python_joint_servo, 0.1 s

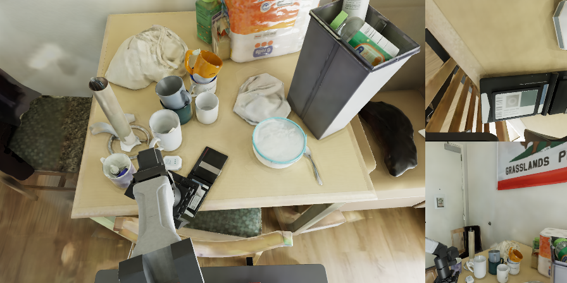R joints 17 113 75 -47 11 -44, 347 37 41, 14 -17 -98, 86 -47 21, 72. Camera 149 -9 788, 48 -2 -88, -4 -100 0
arm.servo_j([0.292, 1.976, 1.313, -0.820, 0.200, -0.774])
arm.gripper.move(0.072)

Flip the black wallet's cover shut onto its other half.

arm.servo_j([0.323, 1.972, 1.234, -0.655, 0.283, -0.744])
arm.gripper.move(0.074)
